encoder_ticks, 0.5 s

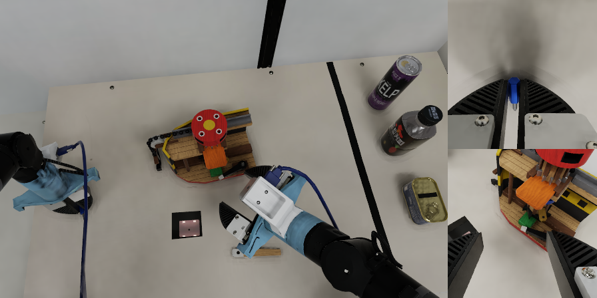R joints 32 67 -29 47 7 -61, 270 -84 133, 61 50 -61, 70 -70 13, 66. L joints -3 108 -69 -3 64 -17, 309 267 15, -15 -5 -99, 29 -96 1, 11. Camera 121 -39 710, 38 -4 -92, -11 -99 0
2413,2805,1718,2585,2129,1357,66,2018,3280,1264,2015,2779,1858,11

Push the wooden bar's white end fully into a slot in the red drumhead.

2289,2803,1745,2584,2410,1104,49,2018,3281,1262,2015,2781,1858,0
